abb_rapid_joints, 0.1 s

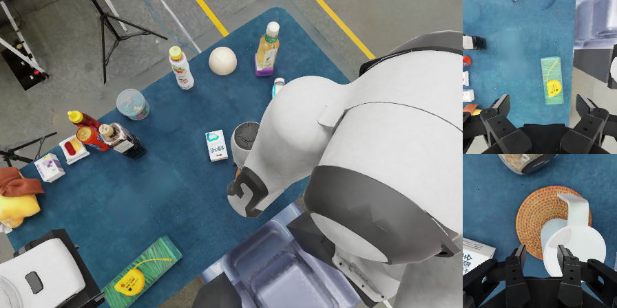R joints 18 35 2 -148 12 178 52, 357 -133 102, -9 -1 -100, -100 0 9, 42. L joints 0 -41 0 -153 0 112 44, 331 252 514, 1 -1 -100, -100 -2 -1, 85. Camera 276 -6 985, 17 -12 -98, -57 -82 0
T_ROB_R: MoveAbsJ [18.3,35.4,1.9,-147.7,12.3,178.3,52.3], vmax, fine, tool0;
T_ROB_R: g_MoveTo 42.0;
T_ROB_L: MoveAbsJ [0.4,-41.1,0.5,-153.0,-0.1,112.1,44.4], vmax, fine, tool0;
T_ROB_L: g_MoveTo 84.9;

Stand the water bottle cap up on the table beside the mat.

T_ROB_R: MoveAbsJ [20.1,26.4,-0.3,-150.9,12.2,172.4,53.5], vmax, fine, tool0;
T_ROB_R: g_MoveTo 82.2;
